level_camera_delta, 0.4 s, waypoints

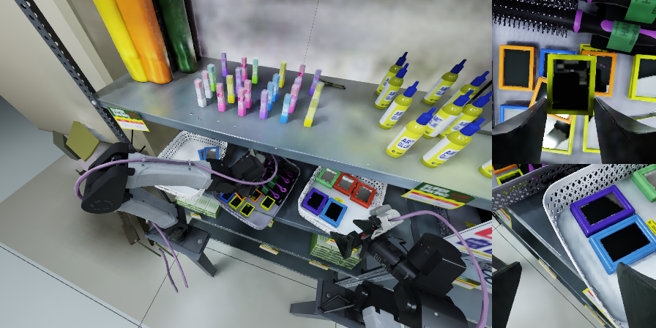R 297 549 191, -37 34 86, 92 0 40, 87. L 5 625 378, 32 75 58, 85 5 -53, 41. Camera 700, 0 79 62, 100 0 0

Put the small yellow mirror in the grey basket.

R498509499500498501500 L506526459491499501459
